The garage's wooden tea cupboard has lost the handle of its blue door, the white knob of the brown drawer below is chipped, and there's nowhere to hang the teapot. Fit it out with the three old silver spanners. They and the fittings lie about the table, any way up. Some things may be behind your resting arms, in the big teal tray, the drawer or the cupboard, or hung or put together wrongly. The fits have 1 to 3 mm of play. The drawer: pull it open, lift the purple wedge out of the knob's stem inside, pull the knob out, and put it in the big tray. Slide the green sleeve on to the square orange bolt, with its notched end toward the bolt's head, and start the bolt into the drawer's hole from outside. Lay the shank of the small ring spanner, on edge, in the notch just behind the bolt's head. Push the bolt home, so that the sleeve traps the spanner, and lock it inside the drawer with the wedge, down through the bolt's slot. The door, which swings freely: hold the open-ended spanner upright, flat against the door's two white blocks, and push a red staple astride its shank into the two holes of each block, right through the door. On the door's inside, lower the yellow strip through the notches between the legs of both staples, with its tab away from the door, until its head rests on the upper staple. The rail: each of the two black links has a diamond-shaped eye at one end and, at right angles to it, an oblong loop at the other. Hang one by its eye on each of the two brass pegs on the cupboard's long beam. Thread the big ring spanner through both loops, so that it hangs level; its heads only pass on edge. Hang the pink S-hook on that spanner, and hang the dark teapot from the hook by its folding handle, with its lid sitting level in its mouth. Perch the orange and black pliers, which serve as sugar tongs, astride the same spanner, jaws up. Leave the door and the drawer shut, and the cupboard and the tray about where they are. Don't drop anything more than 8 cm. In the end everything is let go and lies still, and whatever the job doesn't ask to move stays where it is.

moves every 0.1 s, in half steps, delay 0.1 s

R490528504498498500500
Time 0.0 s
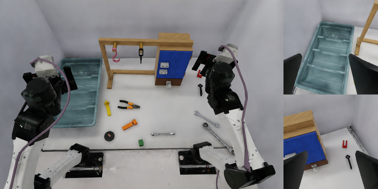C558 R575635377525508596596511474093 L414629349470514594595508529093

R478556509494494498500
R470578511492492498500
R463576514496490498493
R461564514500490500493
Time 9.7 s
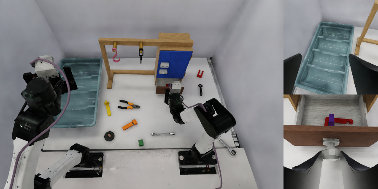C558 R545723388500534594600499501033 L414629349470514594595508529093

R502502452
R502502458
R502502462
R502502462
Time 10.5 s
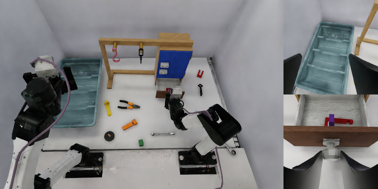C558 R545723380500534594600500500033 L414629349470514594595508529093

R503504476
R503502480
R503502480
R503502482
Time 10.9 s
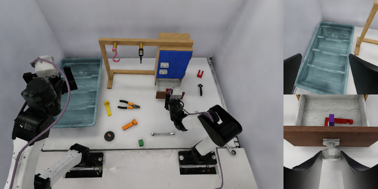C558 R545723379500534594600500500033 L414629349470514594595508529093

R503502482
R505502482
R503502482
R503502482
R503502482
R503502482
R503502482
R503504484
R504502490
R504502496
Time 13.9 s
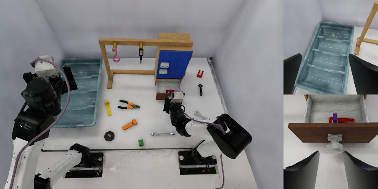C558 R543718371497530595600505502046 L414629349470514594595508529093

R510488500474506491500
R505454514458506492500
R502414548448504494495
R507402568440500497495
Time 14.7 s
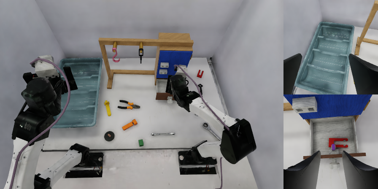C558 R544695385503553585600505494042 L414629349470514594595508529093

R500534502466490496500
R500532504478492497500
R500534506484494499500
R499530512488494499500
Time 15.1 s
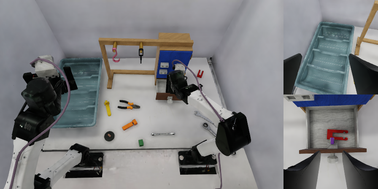C558 R544699385502565576600502496042 L414629349470514594595508529093

R499528516490494498500
R499526518492496498500
R499524520494496500500
R499516520496496500500
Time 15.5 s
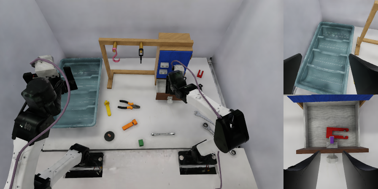C558 R544703385502568574600501496042 L414629349470514594595508529093

R499510518
R499508516
R497508514498494500500
R499508514498494500500
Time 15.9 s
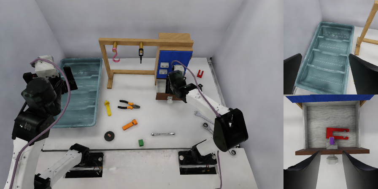C558 R544703386502568574600502496042 L414629349470514594595508529093

R499508514498494500500
R499510512496494500500
R499510512496496500500
R499510512496496498500
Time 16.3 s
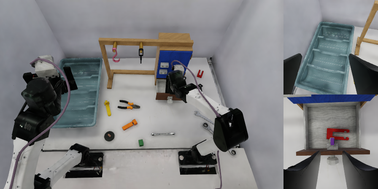C558 R544703386501567574600502496042 L414629349470514594595508529093

R501510512
R501510512
R501510512
R501508512
R501508512
R499506512
R498500510
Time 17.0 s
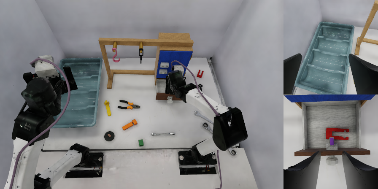C558 R545705386502568573600501496042 L414629349470514594595508529093

R496498510
R496498510
R498498510
R498498510
R496498510
R498498510
R496498510
R496498510
R498500510
R499512516500496500490
R499524520500496500490
R499532522500496500493
R501536520
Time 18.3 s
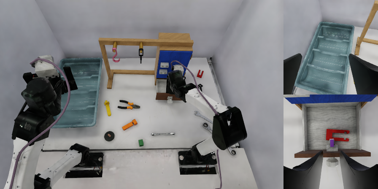C558 R544705388502568574600501496032 L414629349470514594595508529093

R503536514
R503534512
R502534510
R500534510496494500500
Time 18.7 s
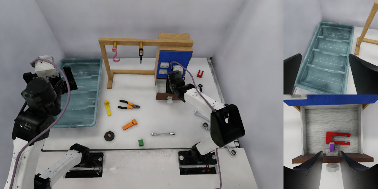C558 R544708390502567574600502496032 L414629349470514594595508529093

R502536510496494498500
R502530508496496498500
R502526504
R502520502
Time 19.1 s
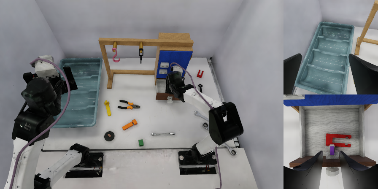C558 R545710391501567574600502497032 L414629349470514594595508529093

R502520500
R502520500
R502520500496496498500
R502520498496496498500
R502520498496496498500
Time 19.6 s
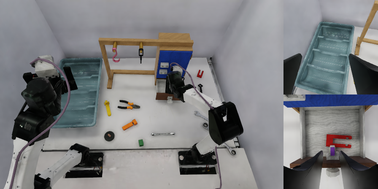C558 R544710391501567575600502497032 L414629349470514594595508529093

R504520498494496498500
R502518498494496498500
R502518500496496498500
R504518500496496498500
R504518500496496498500
R504520498494496498500
R504520498494496498500
R504520498494496498500
R504518498494496498500
R504518498494496498500
R504518498494496498500
R504520498494496498500
R504520498494496498500
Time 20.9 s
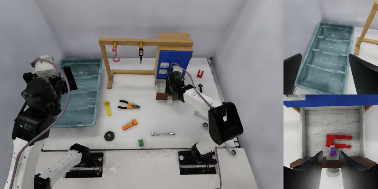C558 R544711391501567575600502497032 L414629349470514594595508529093

R502518498
R502516498
R502516498
R502514498
R502514498
R502516498
R502518500
R502518500
R502518500
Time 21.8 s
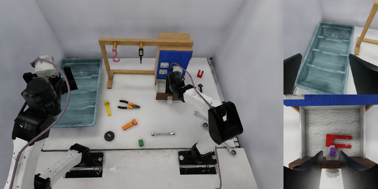C558 R544711391500567574600502498032 L414629349470514594595508529093

R502514500
R502512500
R502512500
R502512500
R502512500
R502512500
R500510498
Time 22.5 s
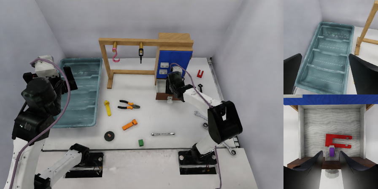C558 R545712391500568573600502498032 L414629349470514594595508529093

R500506498
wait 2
R500506504
R500512506
R500518508
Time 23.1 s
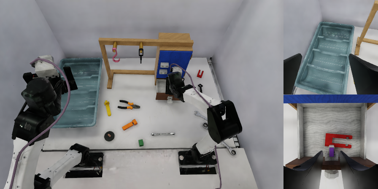C558 R545713391500568573600501499032 L414629349470514594595508529093

R500516506
R498514506
R498512508
R498510508
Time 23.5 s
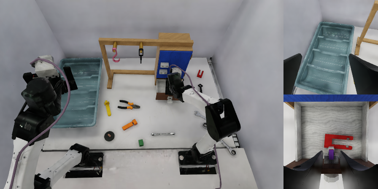C558 R545716392500569572600501499032 L414629349470514594595508529093

R500508506
R500506502
R500504500
hold
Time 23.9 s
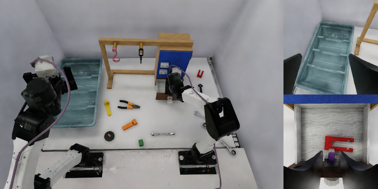C558 R545717393500568573600502499032 L414629349470514594595508529093

hold
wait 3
R500502498500500500467
R500502498500500500467
R500502498500500500479
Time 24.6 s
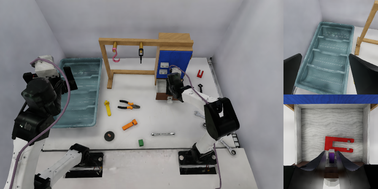C558 R545717393500568573600501499015 L414629349470514594595508529093

R500502498500500500492
R500502498500500500492
R500502498500500500492
R500492498
R500484496
R500464496
R500444496
R500424496
R500402498
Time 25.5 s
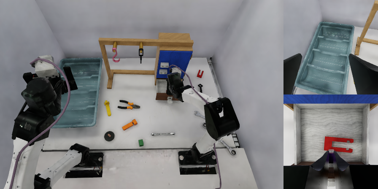C558 R545717393500569572600501499008 L414629349470514594595508529093

R502394496502504504492
R506394496502508508492
R518406489499518514492
R527418483495526520492
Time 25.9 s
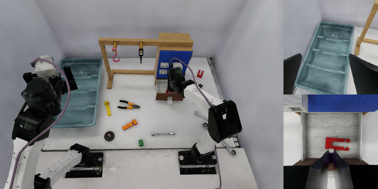C558 R545706393501569572600501498008 L414629349470514594595508529093

R537428478493534528492
R539432474493540532492
R537434474494542536492
R535436476494542538492
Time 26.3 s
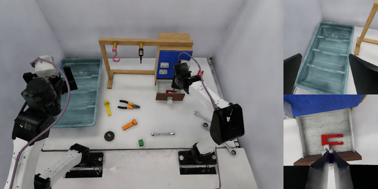C558 R551701391505573568598510483008 L414629349470514594595508529093

R533440478494542538492
R533444478494542538492
R531448479492542538492
R531450479492542538492
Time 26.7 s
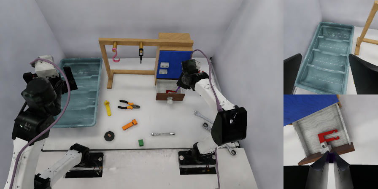C558 R558698389507578562590522463008 L414629349470514594595508529093

R531454481492542538492
R529460481492542538492
R529466481490540539492
R527470483490540539492
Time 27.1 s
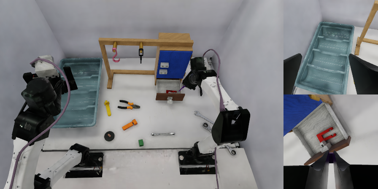C558 R564696387506583556576532444008 L414629349470514594595508529093

R527476485488540539492
R525484485486540537492
R523494487484540537492
R523502487482540537492
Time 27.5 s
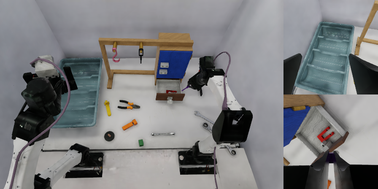C558 R570696385503587549558539428008 L414629349470514594595508529093

R526508489482540537492
R526508489482540537492
R526510491484538535492
R524514489484538535492
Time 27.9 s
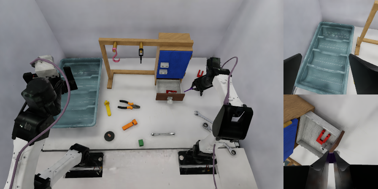C558 R577700384499591541537538415008 L414629349470514594595508529093

R522518489482538535492
R521526485480540535492
R521534483478540537492
R521536479476540537492
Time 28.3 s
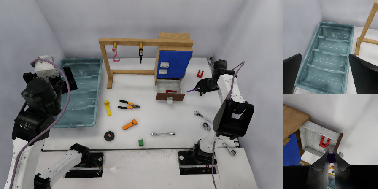C558 R583704383493593535515536408008 L414629349470514594595508529093

R519540475476540537492
R515542473476538535492
R513542473476538535492
R513542475476538535492
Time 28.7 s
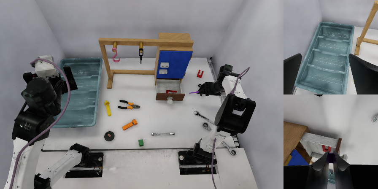C558 R588711382485595529493528404008 L414629349470514594595508529093

R517544475476542537492
R521548473474544537492
R519548473474544537492
R517546477476542535492
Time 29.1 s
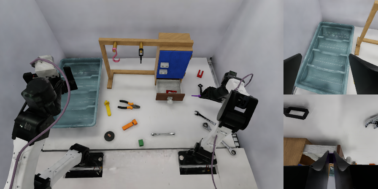C558 R593720379477595522472515405008 L414629349470514594595508529093

R507546482481534531492
R499544488487526525492
R494530492491516518492
R490524498495510512492
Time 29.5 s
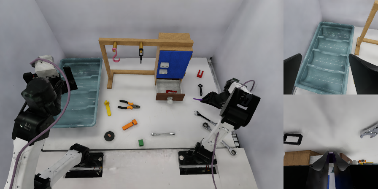C558 R597728376470593518457504410008 L414629349470514594595508529093

R490520500496508510492
R490520496496506508492
R490520494494506508492
R490516494494504508492
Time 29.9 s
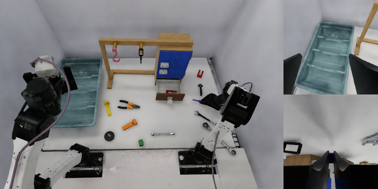C558 R597733376469593519455503411008 L414629349470514594595508529093

R490512494496504508492
R490514494494504508492
R488514493494504508492
R488512493494504508492
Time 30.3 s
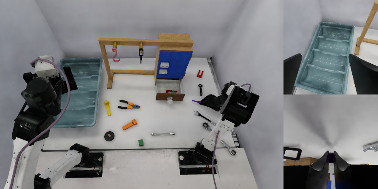C558 R597736377469593519455503411008 L414629349470514594595508529093

R488504491494504508492
R488498493494504508492
R490498490494504508492
R490498490492504508492
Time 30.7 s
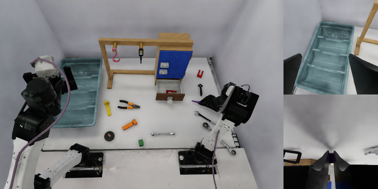C558 R597737377469593520455504411008 L414629349470514594595508529093

R488498491492504508492
R487498489492504508492
R489498488492504508492
R489498488492504508492
R489498488492504508492
R489498488492504508492
R489498488492504508492
R489498488492504506492
R490498490494504506492
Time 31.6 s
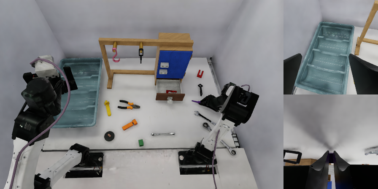C558 R597737377468593520454504411008 L414629349470514594595508529093

R492496492494502504492
R494496494
R494496494
R494496496
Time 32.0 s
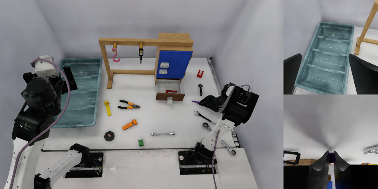C558 R596737376467593519454502411008 L414629349470514594595508529093

R496496498
R496496498
R496496498
R496496498
R496496498
R496496498
R498496500
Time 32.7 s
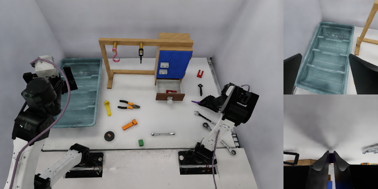C558 R596737376467592518453500412008 L414629349470514594595508529093

R498496502
R500496504
R500496504
R500496504
R500496504502500500516
R500496504502500500516
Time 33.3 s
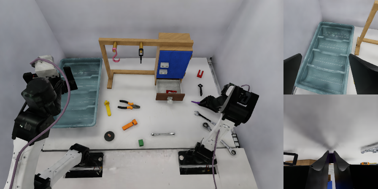C558 R596737375466592517453499412009 L414629349470514594595508529093

R500496504502500500515
R500498504
R500498504
R500498504
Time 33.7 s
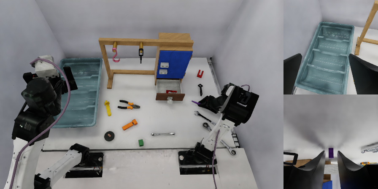C558 R596737376466592518453499412023 L414629349470514594595508529093

R502498504
R504486502 L524516503498502498500
R506476502 L550534504496504498500
R506466502 L570550507494504498500
R512444501 L566560507492496496500
R518424503506500496500 L554558507494488496500
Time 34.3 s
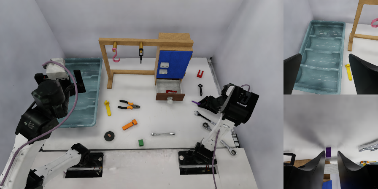C558 R595736375464592515453497412023 L425633350480516597598508519093

R520408503508500496500 L552558508494484496500
R516420503510498496500 L554562505494486498494
R510442502508496496500 L556560503494488498494
R504466500506496496500 L554560503494488498495
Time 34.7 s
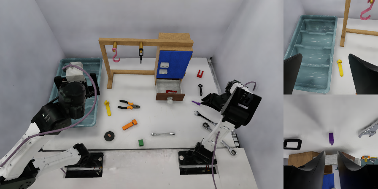C558 R597728375465592517451498413023 L437641351481520596598507517089

R502476500504496496500 L554560503494490498500
R506478504506496496500 L556560503494490498500
R506478506508496494500 L556562501494492498500
R506478508508496494500 L558560501494494498500
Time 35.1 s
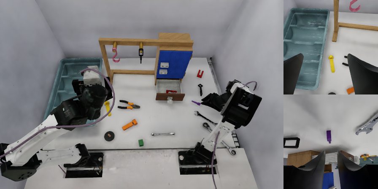C558 R597727374464592516451496413023 L449649353483525595598506516087

R508478508508496494500 L556560501496494500500
R508478508508496494500 L558560501496494500500
R508478508508496494500 L556556501498494500494
R508478508510496494500 L556554503498494500494
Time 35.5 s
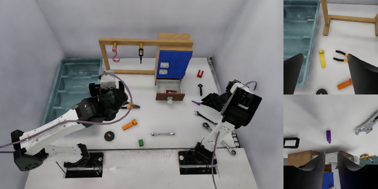C558 R597727374464592515451496413023 L462659354485530594599506514086

R508478508508496494500 L556554503498496500500
R508478508508496494500 L558550505498496500500
R508478508508496494500 L562546505500496498500
R506480508508496494500 L566542507500498496500
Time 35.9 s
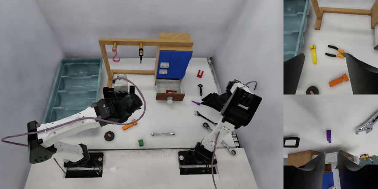C558 R597727374464592516451496413023 L473669354486534593599508512081

R506480506508496494500 L572536509500498492500
R506480506508496494500 L574528509502500490500
R506480506508496494500 L578526508501500488500
R506480506508496494500 L580532506500502490494
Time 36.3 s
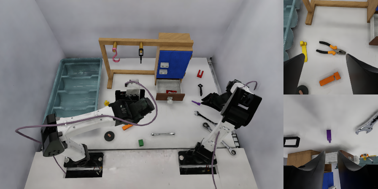C558 R597727374464592516452496413023 L484678355486536592599509511081

R506482506508496494500 L580536506498502490494
R506484506506498496500 L582536508498502490500
R506490506504498496500 L582536506496502490500
R504496504 L582536506496504490500
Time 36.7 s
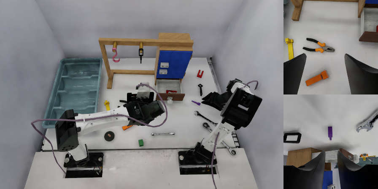C558 R597725375465592518452499412023 L496686356489539592599508509076

R504498502 L582536504496504490500
R504498502 L582538504496504490500
R504498502 L584538506496504490500
R504498502 L584540506496504492500
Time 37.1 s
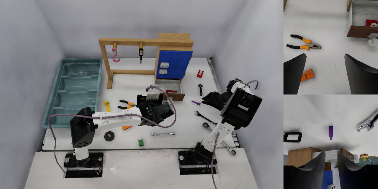C558 R597725375466592518453499412023 L509694357492542590600506506076

R504498502 L582540506496504492494
R504498502 L582538504496504492494
L582538504496504492500
L582538502496504494500
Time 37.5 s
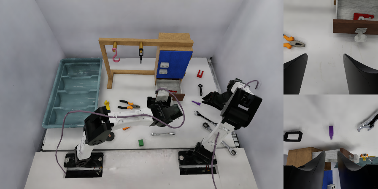C558 R598724375466592518453500412023 L521702359495545589600504504070

L582540502496504494500
L582542502494504494500
L574540503494504496500
L562534505494504498500
